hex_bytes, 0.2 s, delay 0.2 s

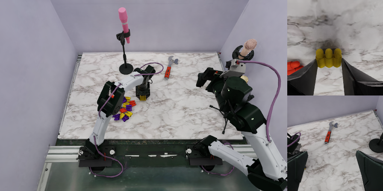R 291 544 420, 3 15 99, 98 18 -6, 87. L -2 923 530, 1 98 18, 100 -1 3, 40. Camera 947, 0 86 51, 100 0 0

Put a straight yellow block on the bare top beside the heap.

8008008008008008000008018188087F881180DB5F
